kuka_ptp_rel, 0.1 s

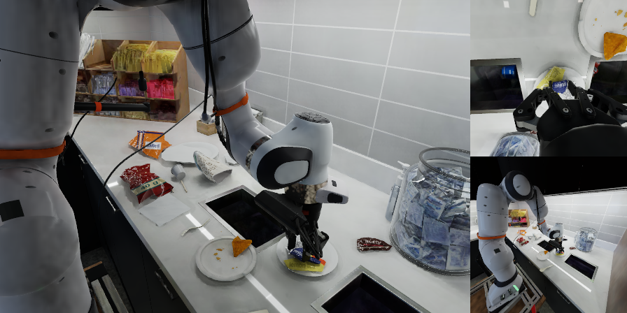R joints 7 17 -9 -138 7 157 -10, 497 -32 40, 1 0 -100, 0 100 0, 46. Camera 57 -417 574, 50 75 -44, 83 -55 0

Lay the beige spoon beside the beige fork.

PTP_REL {A1 0.07, A2 -1.93, A3 -0.65, A4 -2.41, A5 -0.83, A6 0.25, A7 1.20}
GRIP(34.0)
